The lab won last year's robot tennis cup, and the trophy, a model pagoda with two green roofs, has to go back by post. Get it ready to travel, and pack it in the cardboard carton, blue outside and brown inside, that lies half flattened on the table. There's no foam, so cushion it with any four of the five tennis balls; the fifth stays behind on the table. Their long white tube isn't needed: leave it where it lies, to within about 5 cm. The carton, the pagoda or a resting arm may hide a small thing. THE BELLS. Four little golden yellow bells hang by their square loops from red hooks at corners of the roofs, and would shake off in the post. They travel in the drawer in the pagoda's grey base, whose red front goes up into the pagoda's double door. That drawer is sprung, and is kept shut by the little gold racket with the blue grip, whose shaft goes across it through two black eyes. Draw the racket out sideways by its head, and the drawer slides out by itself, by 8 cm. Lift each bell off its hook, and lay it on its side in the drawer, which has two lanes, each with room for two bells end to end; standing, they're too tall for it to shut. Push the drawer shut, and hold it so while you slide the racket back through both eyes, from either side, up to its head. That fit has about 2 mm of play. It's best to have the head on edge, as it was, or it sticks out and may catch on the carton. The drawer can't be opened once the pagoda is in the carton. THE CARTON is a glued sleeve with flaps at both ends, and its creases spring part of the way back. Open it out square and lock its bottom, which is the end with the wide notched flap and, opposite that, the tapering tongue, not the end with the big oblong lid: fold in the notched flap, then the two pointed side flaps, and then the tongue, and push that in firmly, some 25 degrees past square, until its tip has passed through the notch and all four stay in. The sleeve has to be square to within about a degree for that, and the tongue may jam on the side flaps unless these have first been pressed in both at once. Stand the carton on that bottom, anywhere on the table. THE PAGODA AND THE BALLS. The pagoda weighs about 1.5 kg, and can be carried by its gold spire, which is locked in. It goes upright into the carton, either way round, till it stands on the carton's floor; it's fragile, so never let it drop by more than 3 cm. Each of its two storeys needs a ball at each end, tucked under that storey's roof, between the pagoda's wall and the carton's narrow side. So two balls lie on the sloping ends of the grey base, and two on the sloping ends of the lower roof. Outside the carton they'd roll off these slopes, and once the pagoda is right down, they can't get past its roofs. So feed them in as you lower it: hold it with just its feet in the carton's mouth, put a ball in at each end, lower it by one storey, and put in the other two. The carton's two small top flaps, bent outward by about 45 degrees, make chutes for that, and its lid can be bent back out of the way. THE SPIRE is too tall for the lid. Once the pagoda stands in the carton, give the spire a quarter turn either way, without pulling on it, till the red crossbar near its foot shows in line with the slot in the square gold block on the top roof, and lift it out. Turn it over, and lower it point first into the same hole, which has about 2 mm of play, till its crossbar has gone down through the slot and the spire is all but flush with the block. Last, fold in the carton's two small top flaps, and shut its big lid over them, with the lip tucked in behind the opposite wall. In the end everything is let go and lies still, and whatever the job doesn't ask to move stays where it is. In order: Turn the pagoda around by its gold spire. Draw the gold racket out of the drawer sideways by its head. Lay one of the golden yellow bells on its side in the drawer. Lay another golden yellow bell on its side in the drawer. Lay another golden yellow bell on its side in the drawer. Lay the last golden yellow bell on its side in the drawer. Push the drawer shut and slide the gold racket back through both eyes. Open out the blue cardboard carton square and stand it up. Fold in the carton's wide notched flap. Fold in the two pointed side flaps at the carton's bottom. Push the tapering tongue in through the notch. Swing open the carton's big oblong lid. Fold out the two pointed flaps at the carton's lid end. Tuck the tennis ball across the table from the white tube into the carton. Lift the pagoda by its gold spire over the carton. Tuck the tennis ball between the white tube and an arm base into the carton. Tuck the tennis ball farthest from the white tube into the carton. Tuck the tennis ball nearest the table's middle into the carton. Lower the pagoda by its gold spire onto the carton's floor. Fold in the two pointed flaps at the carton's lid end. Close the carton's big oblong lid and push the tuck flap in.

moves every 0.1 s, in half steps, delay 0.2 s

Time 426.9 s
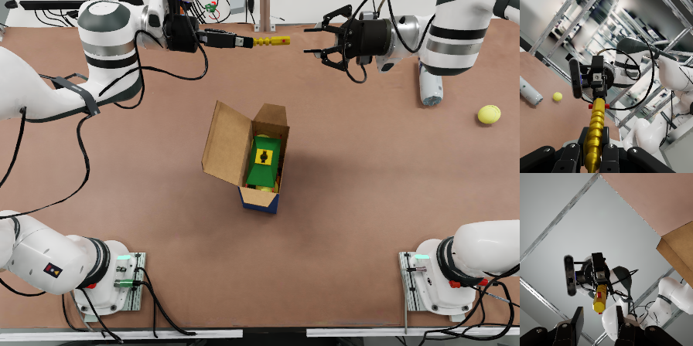C570 R523640379400501497503570429040e629595275 L496640377599510491500433426019e380596281

R504496500
hold
L502502504
L502500504
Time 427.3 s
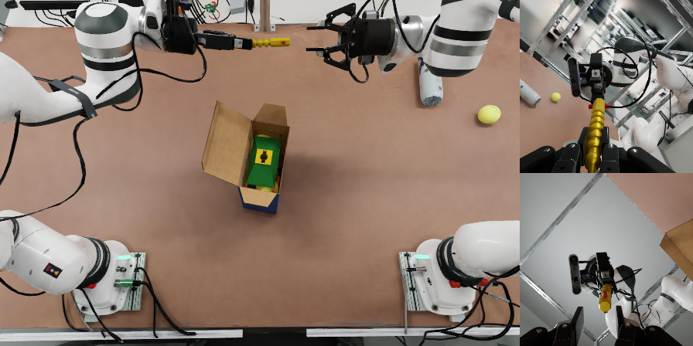C570 R524638378400500498501571429040e629594274 L495639375599510491500433426019e379595280

L502500504
L502500504
L502500504
L502500504
L502500504
L502500504
L502500504
R480502498500500498500 L502500504
R464500494 L502500504
R464500494 L502500504
R458500496504500498500 L502500504
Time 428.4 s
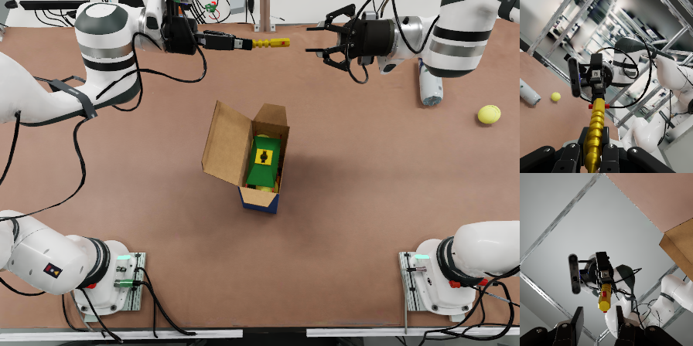C570 R523639377400500498501570429040e629594274 L495639375599510491500433426019e379595280

R460500500 L502500504
R466498506 L502500504
R466496510 L502500504
R470496512 L502500504
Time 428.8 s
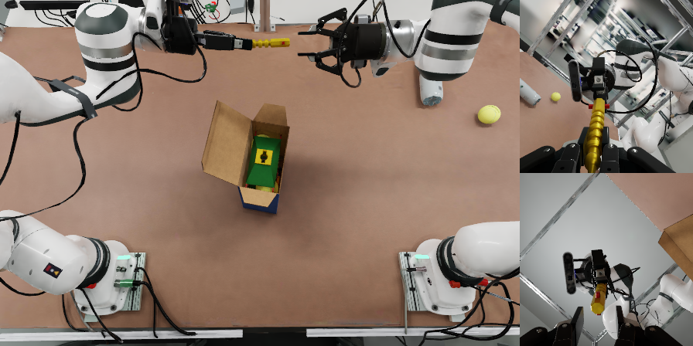C570 R519639375400500497502571429040e629594273 L495639375599510491500433426019e379595280

R470496512 L502502504
R470496512 L502502504
R470496512 L502502504
R470496512 L502502504
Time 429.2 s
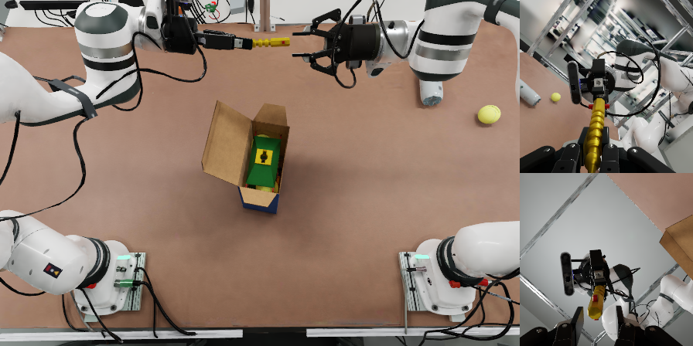C570 R516639375400500497502571430040e628595274 L495639375599510491500433425019e379595280

R476496512
R482496512
R486496512
R488496512
